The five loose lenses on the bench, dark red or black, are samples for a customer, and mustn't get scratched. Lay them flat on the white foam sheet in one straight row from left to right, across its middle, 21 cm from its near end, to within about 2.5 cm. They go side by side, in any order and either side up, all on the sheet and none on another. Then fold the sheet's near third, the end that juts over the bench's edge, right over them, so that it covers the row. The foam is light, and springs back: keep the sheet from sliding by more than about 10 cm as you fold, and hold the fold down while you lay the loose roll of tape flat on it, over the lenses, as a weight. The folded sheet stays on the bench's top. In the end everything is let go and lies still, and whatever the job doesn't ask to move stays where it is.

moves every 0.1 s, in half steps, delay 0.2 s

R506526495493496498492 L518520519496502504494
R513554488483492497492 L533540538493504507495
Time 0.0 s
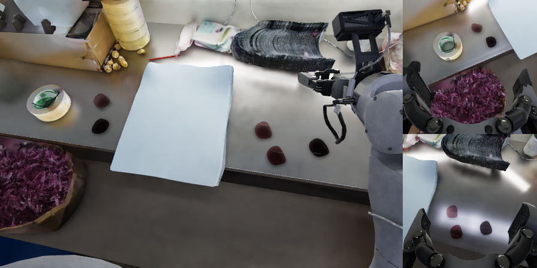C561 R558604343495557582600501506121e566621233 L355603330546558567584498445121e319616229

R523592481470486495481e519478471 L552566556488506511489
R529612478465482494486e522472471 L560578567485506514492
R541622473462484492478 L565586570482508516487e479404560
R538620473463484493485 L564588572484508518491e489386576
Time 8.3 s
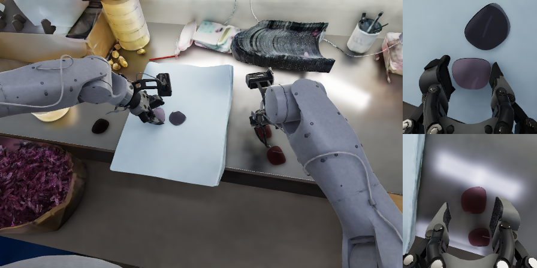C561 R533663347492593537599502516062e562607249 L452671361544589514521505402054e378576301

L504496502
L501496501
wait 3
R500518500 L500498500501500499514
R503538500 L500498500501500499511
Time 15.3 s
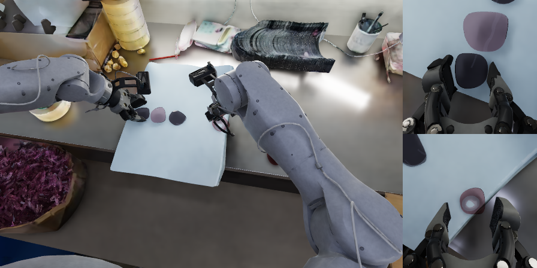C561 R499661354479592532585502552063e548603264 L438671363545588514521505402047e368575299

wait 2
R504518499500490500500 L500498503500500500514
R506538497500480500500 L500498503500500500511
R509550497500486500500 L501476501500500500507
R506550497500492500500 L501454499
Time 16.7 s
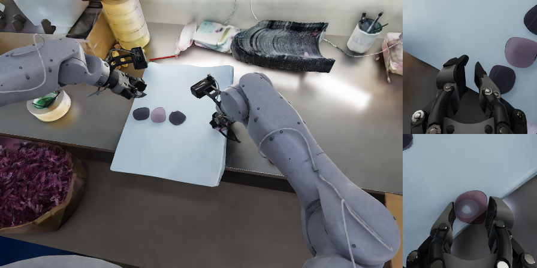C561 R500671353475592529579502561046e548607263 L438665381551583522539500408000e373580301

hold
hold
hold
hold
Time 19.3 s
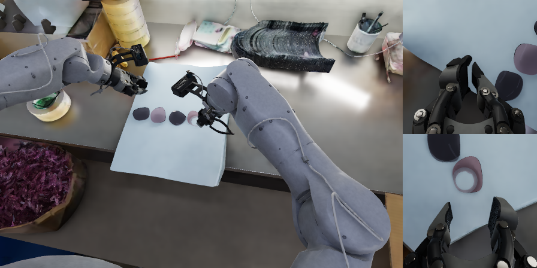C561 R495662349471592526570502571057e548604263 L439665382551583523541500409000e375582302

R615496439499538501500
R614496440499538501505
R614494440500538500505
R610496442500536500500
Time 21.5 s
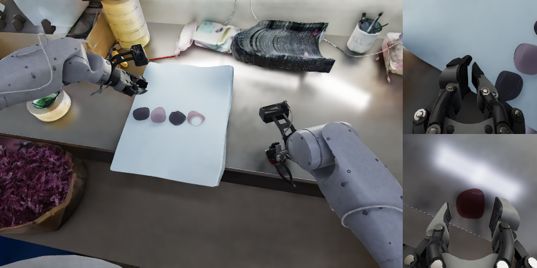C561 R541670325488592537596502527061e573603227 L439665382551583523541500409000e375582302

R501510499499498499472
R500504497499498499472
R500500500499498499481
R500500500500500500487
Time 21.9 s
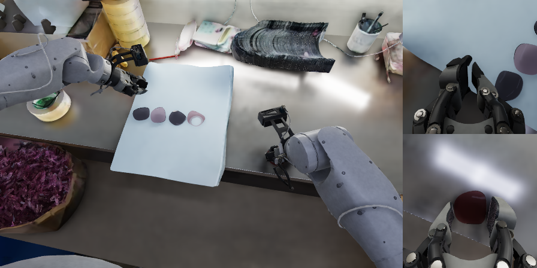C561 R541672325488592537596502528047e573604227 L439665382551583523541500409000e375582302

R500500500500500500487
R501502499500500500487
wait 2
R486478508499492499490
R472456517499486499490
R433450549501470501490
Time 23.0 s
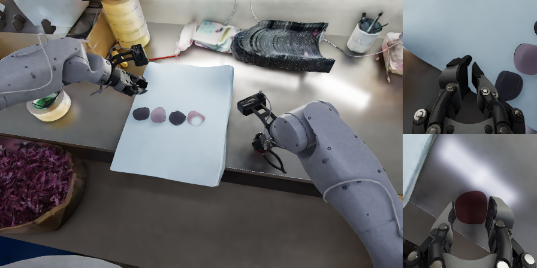C561 R524664336478592531584502554047e565604243 L439665382551583523541500409000e375582302

R384500575500452500490
R399510567500460500490
R413522559501466499490
R444530536501480499490
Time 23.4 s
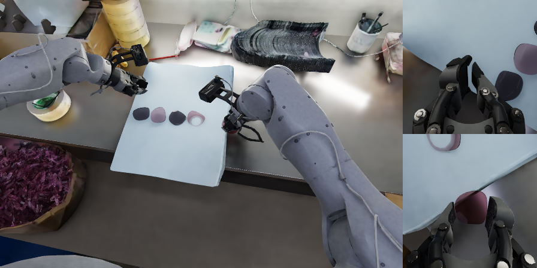C561 R503664350468592522561502579047e551604261 L439665382551583523541500409000e375582302

R467534517500490500490
R491524505
R499510501
hold
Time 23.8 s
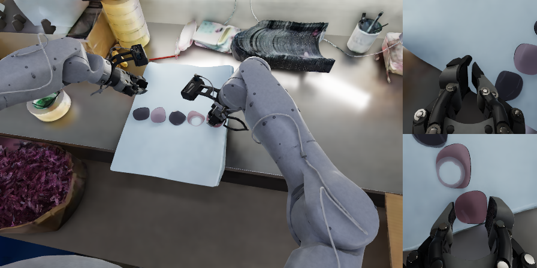C561 R495669355466592519553502585047e542605268 L439665382551583523541500409000e375582302

hold
R500500503499500499514
R499500501499500499511
R499470499500500500508
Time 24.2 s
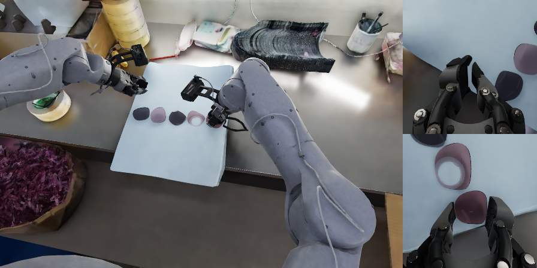C561 R495670355467592519553502585048e541605268 L439665382551583523541500409000e375582302

R500444497
R493432466514492495500
R484438430526486490500
R480460393534478487500 Le511490500
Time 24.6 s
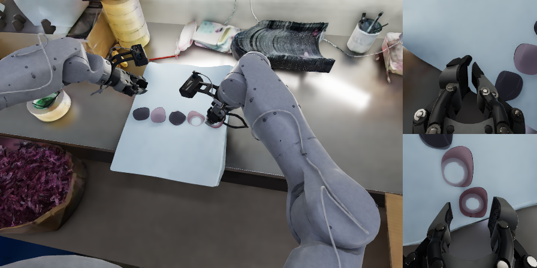C561 R494662353468592521552498585056e546603265 L439665382551583523541500409000e376582302

R479476380537476484500 Le514488501
R476488369536474486500 L497514500
R474492369536474486500 L500526500
R476492372535476484505 L500526500
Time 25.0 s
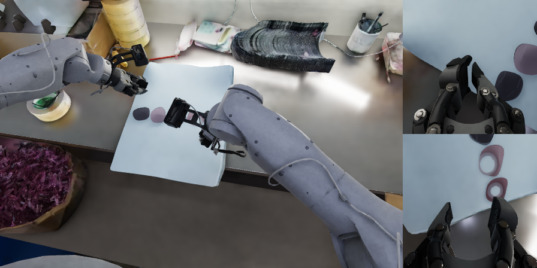C561 R489655331472587541536470588056e561602250 L439666382551583523541501409000e377581302

R472490370535474484505 L499520501
R478524397532476487500 L499514501
R484560424527480488500e516540441 L499516501
R496578460514490492500e504542466 L499510501
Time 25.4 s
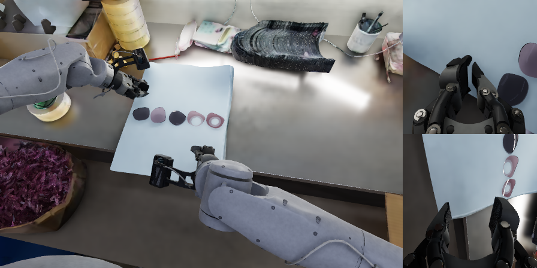C561 R484654309473576559516443581061e570604236 L439670382551583523541500409000e378583302

R498576483503494497500 L499506501e517492501
R504544499 L497504500e517490501
R504520499 L496504498
L496502498
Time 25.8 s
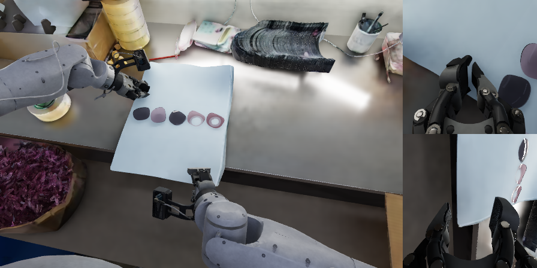C561 R483666304472573563509437577061e571609230 L439671382551583523541500409000e379584302

L497504500
hold
hold
hold
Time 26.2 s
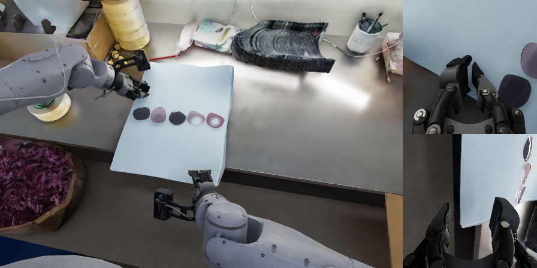C561 R483666304472573563509437577061e571609230 L439671382551583523541500409000e380583303

hold
hold
R498506507
R495510515503500500500
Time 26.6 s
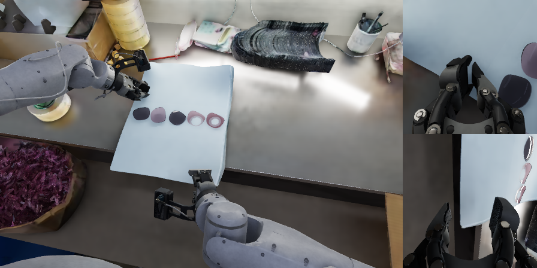C561 R483666304472573563509437577061e571610230 L439671382551583523541500409000e380583303

R492514518504500499500
R492516515
R492516515503500500500
R494514517
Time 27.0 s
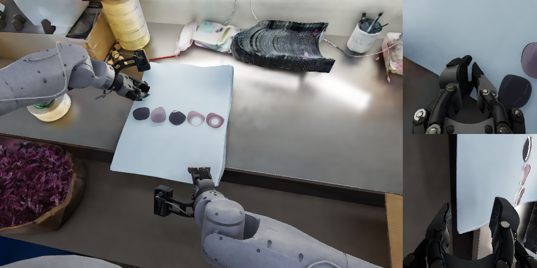C561 R482669307473572564509435576061e570611232 L439671382551583523541500409000e380583303

R494506517503500500500
R494496522
R496476520499500499500 Le511492500
R499458520496500501500 Le514492501
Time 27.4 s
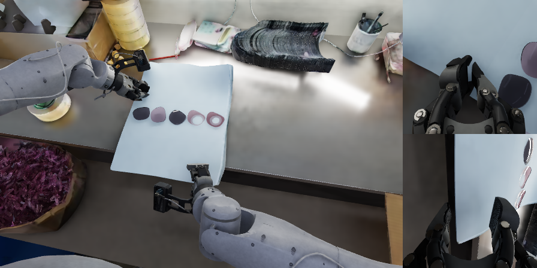C561 R481671311473570566509434575061e568612235 L439671382551583523541501409000e380583303

R502440526494500503500
R505434528493500501500
R506426538490502501500
R504424543487502501500
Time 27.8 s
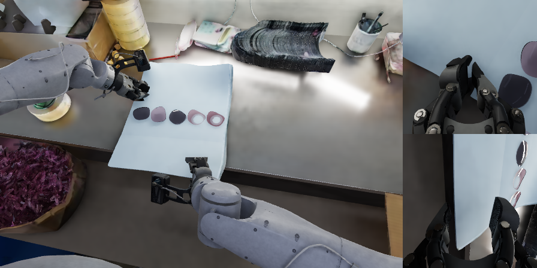C561 R481662314472575560509439579061e567609238 L439671382551583523541501409000e381582303

R507426554489500502500
R508432558490500504500
R516442564490500504500
R519448567487498507500
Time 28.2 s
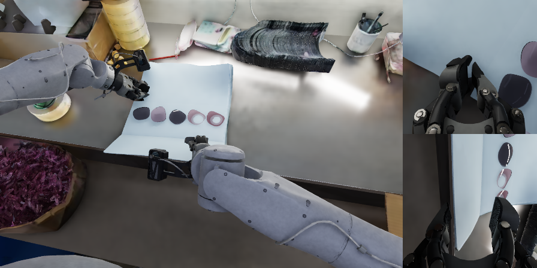C561 R482650322471581551511449585061e565603244 L439671383551583523541500409000e381582303

R519460573487498509500
R516468576488498508500e470494541
R511484577488498508500e464500544 Le511494500
R507492578490498510500 Le513494499
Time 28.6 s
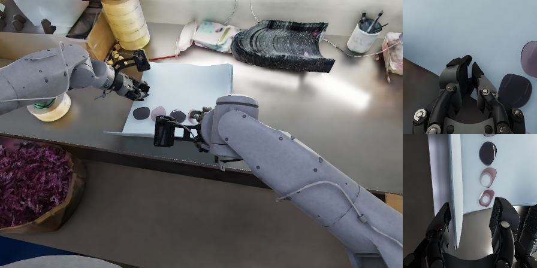C561 R486643335466584542510459590061e561600251 L439671383551583523541501409000e382582303

R507506575493500510500
R506512574495500510500
R505526567497498508500
R505534561500498508500
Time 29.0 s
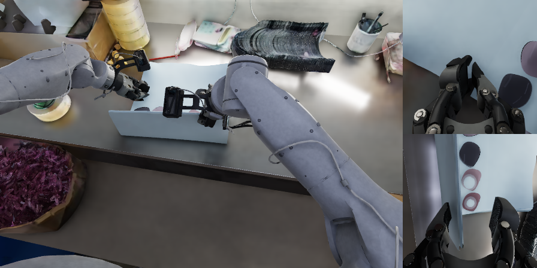C561 R488644350460584537511464593061e554601259 L439671383551583523541501409000e383581303

R504536551501498507500
R503538541503498506500e477502519
R499528525e487492512 L494488500
R505520514501500501500 L490478501
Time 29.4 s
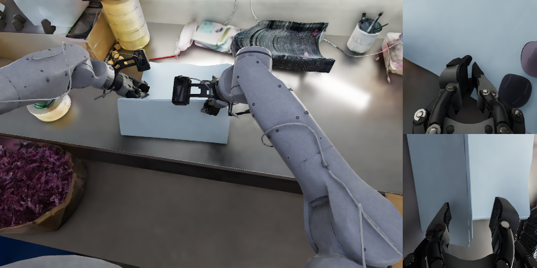C561 R488651361454581537512464593061e548603264 L439671383551583523541501409000e382581302

R502514511 L450476511
R502520511503500503500 L413474524
R500526508506498503500e499496501 L386460530500488500514
R501532507506498503500e503494500 L384440528499482501509
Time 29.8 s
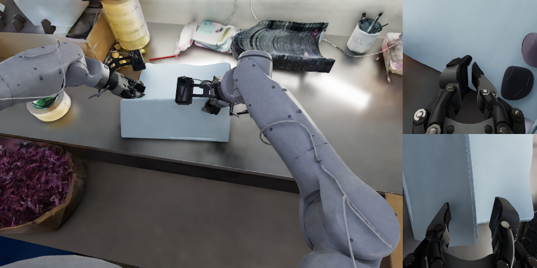C561 R489655364454580538512462592061e546603265 L430669382550584521539499408000e378578302

R508536506503498500500 L387426520499476501513
R507534507504500502500 L388426517498472504507
R503522503 L384440510497470506513
R500510497 L381452507496468504510
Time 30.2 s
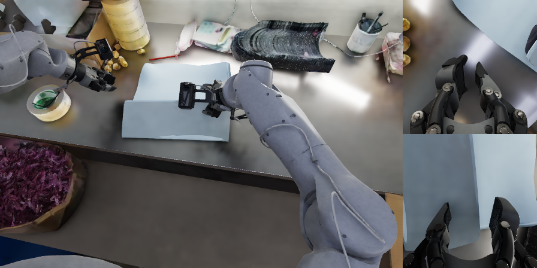C561 R489661366452577541511459590061e546603265 L406659385544586526553498415015e367572298

Re500480503 L376474498494464505513e432484468
Re501476504 L374486497496462507508e435492468
R504498502 L380492491496462504512
R501496501 L379494493496462504508
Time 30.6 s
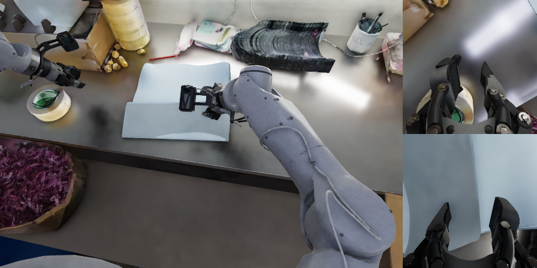C561 R489663365451577541512459591061e546603265 L380655384531590530573498431030e356567293

L373498490494462505512
L372498491493462507508
Re498478504 L388494495496466507509
Re498476504 L407494499497472506506
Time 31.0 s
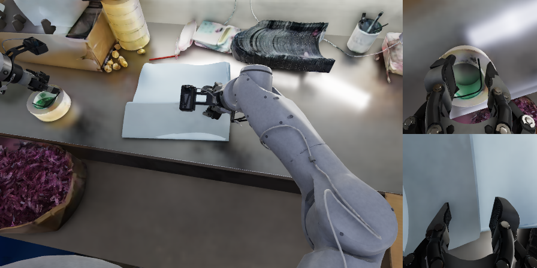C561 R489663365451577541511459590061e546602266 L359656381520593531586498450042e349567289

L450494502500484500500
L481494506503494500500e490506495
L497494506
L503494506
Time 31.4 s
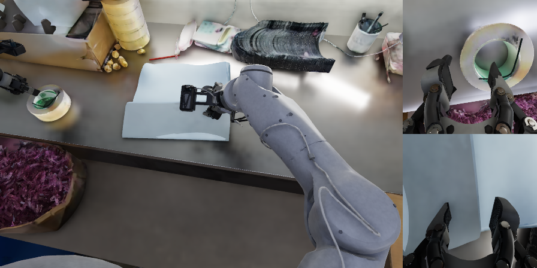C561 R489662365451577541511459590061e546600266 L344656380511594531593501463050e346569287

L500494506
L500494506
L500494506
L501494504
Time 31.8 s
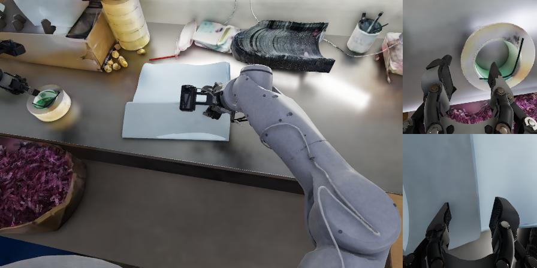C561 R489662365451577541511459590061e546599266 L344656380512594531593500463050e345569287

L500496503
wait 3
L500524503
L498550504
L499568499
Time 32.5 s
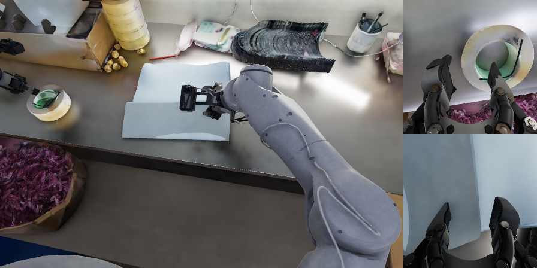C561 R489662365451577541512459590061e546599266 L344656381512594533593500464050e345570288

L500566497
L502540496499500501460
L502516496497500500460
L504502499500502500462
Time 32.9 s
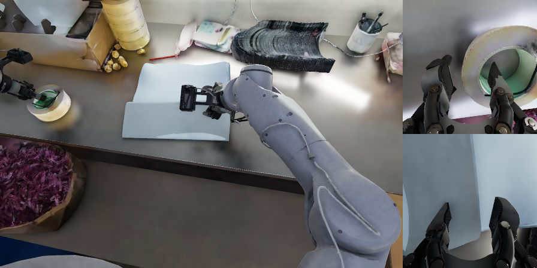C561 R489662365451577541512459590061e546599266 L343668381512594532593500464038e346575290

L503502500500502500471
L503502497500500500471
L501502499499500501471
hold
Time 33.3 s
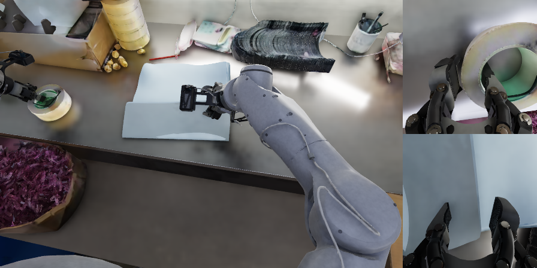C561 R489662365451577541512459590061e546599266 L343668381512594533593500464029e346575290

hold
hold
hold
L506476497
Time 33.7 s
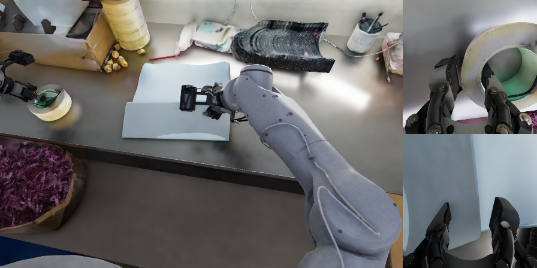C561 R489662365451577541512459590061e546599266 L344667381512594532593500464029e346574289

L513452496
L544424497
L567414495506500497490
L601438488507502496490
L612468486507502499490
